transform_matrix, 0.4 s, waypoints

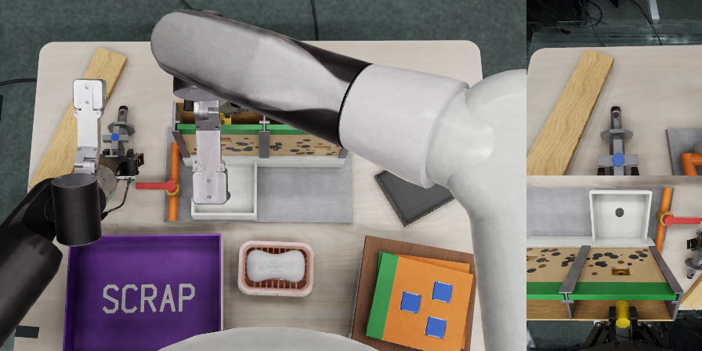R 468 60 207, 12 0 -99, 1 100 0, 16. L 450 240 38, 54 -1 -84, -1 -100 0, 33. Camera 145 -1 1092, 25 0 -97, -1 -100 0
right matrix: -0.992 0.013 0.122 0.468 0.013 1.000 0.001 0.060 -0.122 0.002 -0.993 0.207; gripper: 0.016
left matrix: 0.843 -0.012 0.538 0.450 -0.011 -1.000 -0.006 0.240 0.538 -0.001 -0.843 0.038; gripper: 0.033

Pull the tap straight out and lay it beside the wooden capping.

right matrix: -0.993 0.014 0.119 0.468 0.014 1.000 0.000 0.060 -0.119 0.002 -0.993 0.191; gripper: 0.000
left matrix: 0.842 -0.012 0.539 0.449 -0.010 -1.000 -0.006 0.240 0.539 -0.001 -0.842 0.038; gripper: 0.034
